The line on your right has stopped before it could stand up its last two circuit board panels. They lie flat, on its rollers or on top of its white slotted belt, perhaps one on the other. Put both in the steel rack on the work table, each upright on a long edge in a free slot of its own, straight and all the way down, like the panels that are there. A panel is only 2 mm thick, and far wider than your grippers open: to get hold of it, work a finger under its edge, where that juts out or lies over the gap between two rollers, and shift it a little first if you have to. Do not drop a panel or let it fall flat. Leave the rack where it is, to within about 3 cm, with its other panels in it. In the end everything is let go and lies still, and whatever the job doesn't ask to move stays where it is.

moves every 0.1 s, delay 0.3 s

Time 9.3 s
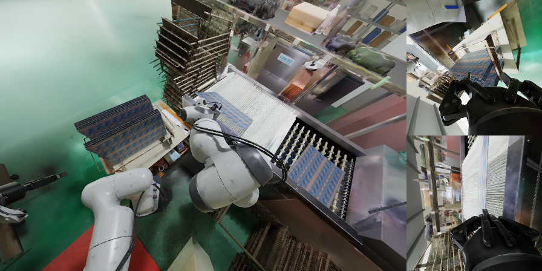C561 R558663396569553550463585462003e533574261 L350668274531573561412547489087e438611184

R519447534483497516497
R519448537482497516497
R519448539482497517497
R516444538481497518497
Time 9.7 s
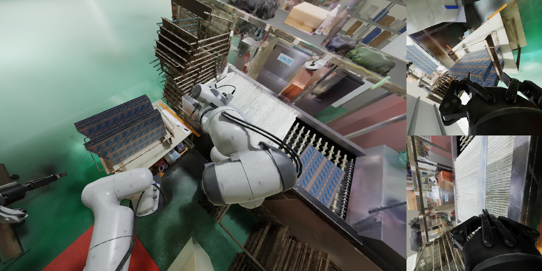C561 R567647404558571540450570449003e543569265 L350668274531573561412547489087e438611184

R513440537480498519497
R505437531479499520497
R497435527480501521497
R485438517482505521497
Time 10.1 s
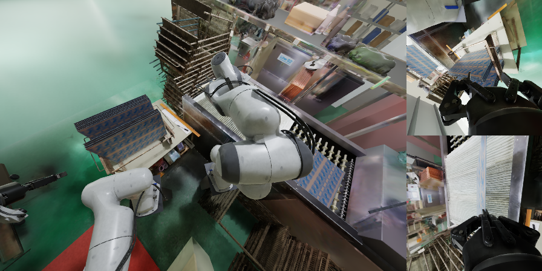C561 R575634410546585527440552439003e550564275 L350668274531573561412547489087e438611184

R476441510483510521497
R461449500487516518497
R451456494491521515497
R438466489495528511497
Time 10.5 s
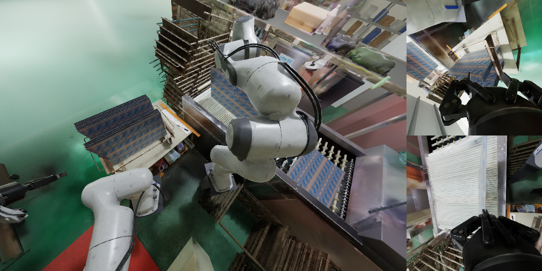C561 R576620411526596504426523436003e556561288 L350668274531573561412547489087e438611184

R428474483498532507497
R419479478500534505497
R415482474500535503497
R413484470501535502497
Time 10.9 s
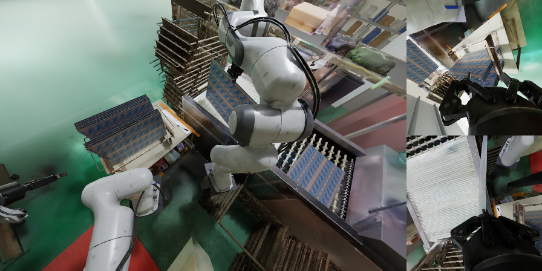C561 R562613407510599489410504456003e558561296 L350668274531573561412547489087e438611184

R413485467501534501497
R412486466502532500497e493501479
R412488466503530500497e494501478
R413491465503528499497
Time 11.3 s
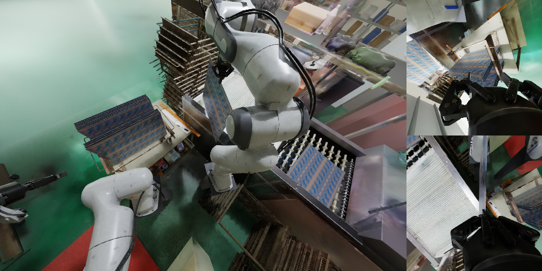C561 R537611399501599484401500489003e555561295 L350668274531573561412547489087e438611184

R413494465503527499497
R414496467503527499497
R413496469504527499497
R413496471504526499497
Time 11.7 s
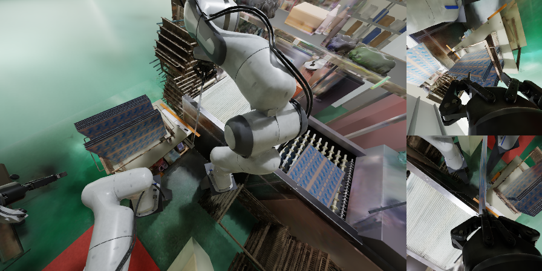C561 R511610389497599483401500517003e553561292 L350668274531573561412547489087e438611184

R412495472504526500497
R411494472504525500497
R409494473504525501497
R408494472503523502497
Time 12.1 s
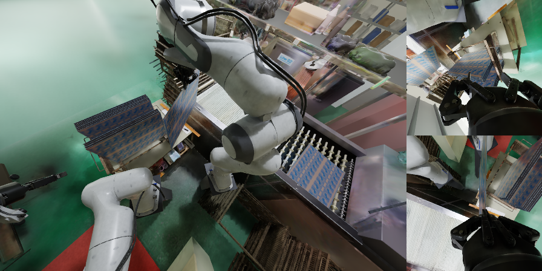C561 R486612379495599484409502541003e551562290 L350668274531573561412547489087e438611184

R407495471503521503497
R407496468502518503497
R409498467502515502497
R410499465502512502497
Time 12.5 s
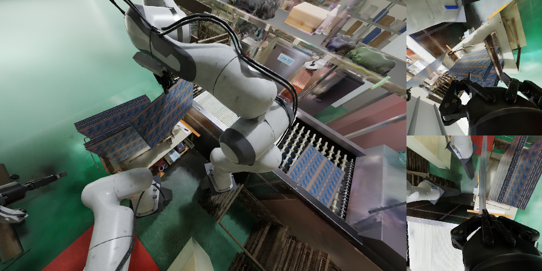C561 R459614368493599488422502562003e548562294 L350668274531573561412547490087e438611184

R410500463501510503497
R413500462500509504497
R416500463499507505497
R423499466498506505497
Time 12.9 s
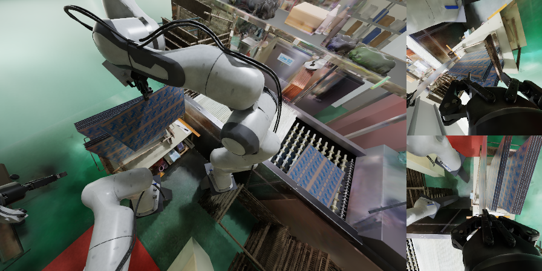C561 R439618358495599492429502570003e545564303 L350668274531573561412547490087e438611184

R429498469498505505497
R438496473498505505497e462524528
R446494477499505505497e464522517
R457491482500504504497
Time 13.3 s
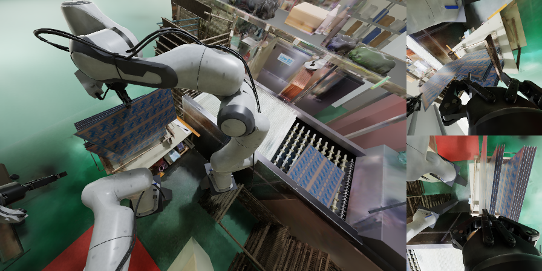C561 R418623346494599491433502574003e537569318 L350668274531573561412547490087e438611184

R465488485501503504497
R475485489501502504497
R483483492501502503497
R489483494502502503497
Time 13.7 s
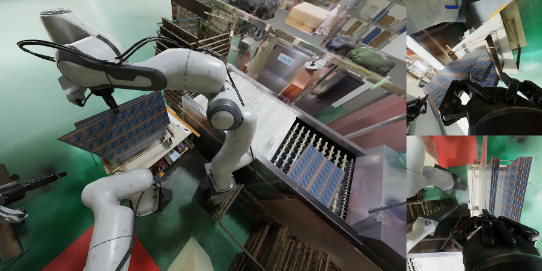C561 R407625342492599490435503576003e530574323 L350668274531573561412547490087e438611184

R491483495502502502497
R493484494502502502497
R493484493502501502497
R494486493
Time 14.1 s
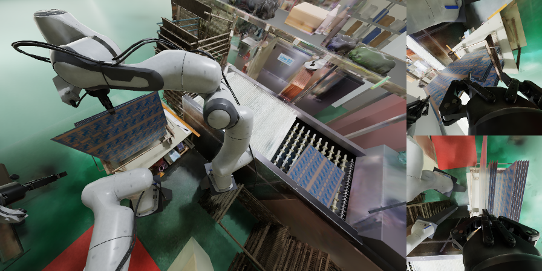C561 R405625342491599490435502576003e528575324 L350668274531573561412547490087e438611184

R496491495
R499496498
hold
R501501502
